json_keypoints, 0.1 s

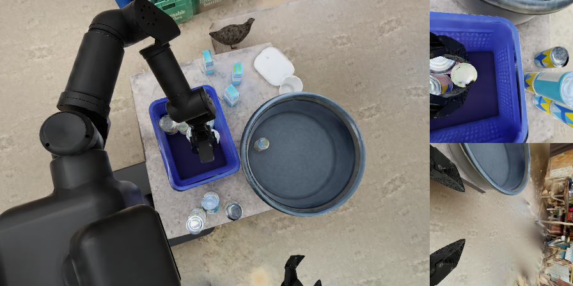R 482 -348 205, 78 19 -59, 25 -97 1, 95. L 235 177 94, -3 -34 -94, -100 8 0, 49. Camera 239 81 1113, 4 11 -99, 95 -30 1
{"right": {"points": [388.4, -370.8, 276.1, 467.9, -292.1, 204.2, 496.2, -403.2, 205.4]}, "left": {"points": [238.5, 217.6, 207.1, 200.3, 180.1, 94.2, 269.5, 174.3, 94.1]}}

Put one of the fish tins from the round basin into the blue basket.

{"left": {"points": [238.6, 216.4, 200.2, 222.6, 177.0, 87.3, 247.4, 174.9, 87.3]}}
